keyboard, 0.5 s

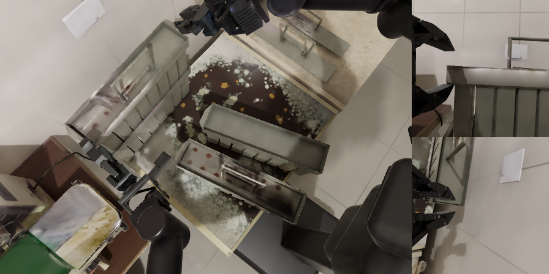R -70 652 526, -61 67 43, 50 -9 86, 26. L -319 709 177, -73 -4 68, -2 100 5, 80. Camera 1065, 0 96 27, 100 0 0

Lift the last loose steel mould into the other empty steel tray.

R> d28 r5 s4 i7 q18 l7 L> d48 f9 s16 k7 e6 l4
